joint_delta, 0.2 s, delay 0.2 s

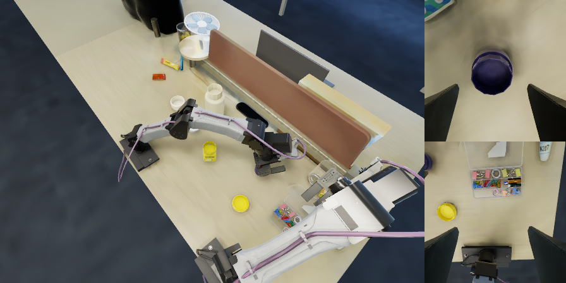R joints -11 86 110 -86 -6 -9, 281 -353 309, 46 1 -89, 0 -100 -2, 87. L joints -51 145 136 -57 -7 -15, 363 -113 68, 36 -24 -90, -55 -83 0, 87. Camera -23 -273 877, 30 41 -86, 79 -61 -1

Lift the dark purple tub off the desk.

L502513481524501502500
